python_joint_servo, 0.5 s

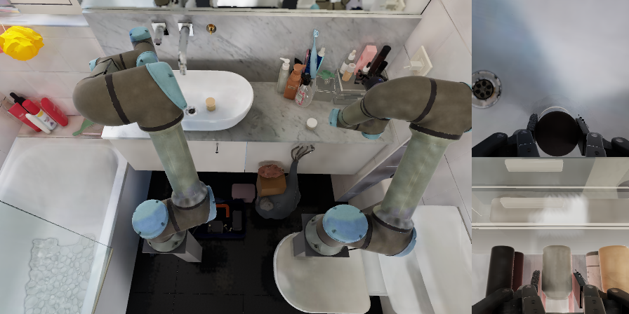R joints -101 -130 -113 43 100 -3, 703 -535 127, 94 -1 -34, 1 100 0, 40. L joints -69 -114 -96 -70 91 7, 576 389 60, -17 -4 -98, -26 97 0, 46. Camera -185 36 988, 45 1 -89, 2 -100 0
right.servo_j([-1.767, -2.271, -1.973, 0.747, 1.744, -0.051])
right.gripper.move(0.040)
left.servo_j([-1.200, -1.993, -1.668, -1.228, 1.582, 0.120])
left.gripper.move(0.046)

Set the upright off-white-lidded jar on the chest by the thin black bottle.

right.servo_j([-1.778, -2.146, -2.172, 0.773, 1.804, -0.098])
right.gripper.move(0.076)
left.gripper.move(0.006)
